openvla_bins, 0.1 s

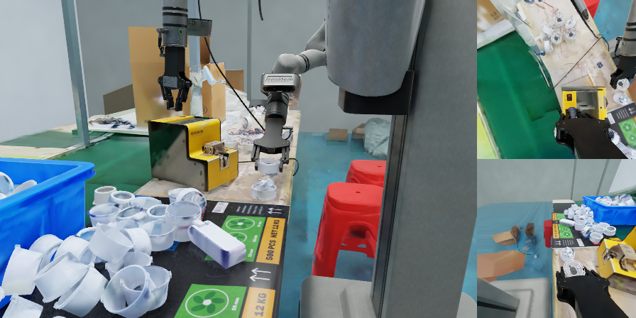R 73 13 807, -16 81 -56, -98 -6 20, 50. L -158 -133 840, -6 95 29, 83 21 -51, 21. Camera 274, 0 -96 -26

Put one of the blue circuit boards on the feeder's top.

128 133 129 128 128 128 159 126 130 129 128 128 128 38
